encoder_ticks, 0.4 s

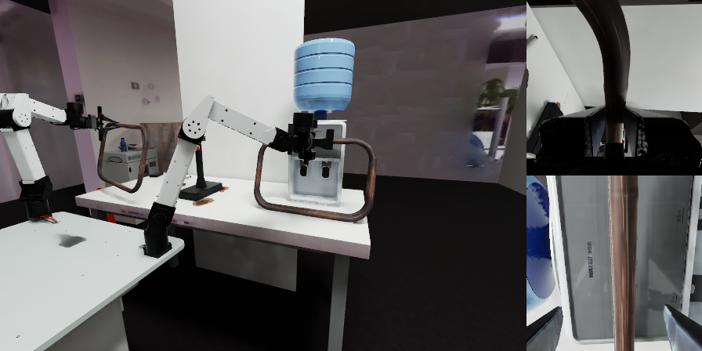R joints -52 114 90 21 -51 88, 449 -648 306, 100 0 -3, -3 1 -100, 65. L joints 31 79 68 1 61 101, 409 353 358, 83 -55 -10, 9 -5 99, 20. Camera -436 -820 377, 90 37 -23, 38 -92 -1
1453,3345,3068,2286,1471,3045,65,2395,2950,2818,2062,2742,3195,20

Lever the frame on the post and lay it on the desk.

1439,3423,3154,2294,1448,3052,65,2423,2906,2750,2055,2729,3188,0
